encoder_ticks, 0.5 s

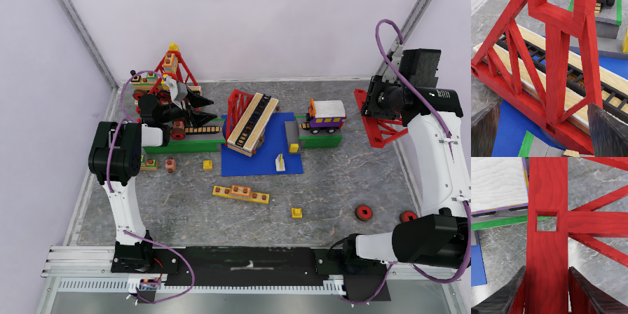R joints -7 81 86 -50 -1 4, 362 -343 273, 71 -5 -70, -15 -99 -7, 28. L joints -3 123 66 74 71 -15, 464 114 165, 25 -96 9, -97 -25 0, 60. Camera -110 4 850, 49 3 -87, 1 -100 -3
1966,2964,3029,1477,2033,2093,28,2011,3452,2802,2889,2856,1873,60

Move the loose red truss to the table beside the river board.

2097,2831,2764,1594,2358,2321,14,2011,3452,2802,2889,2856,1873,60
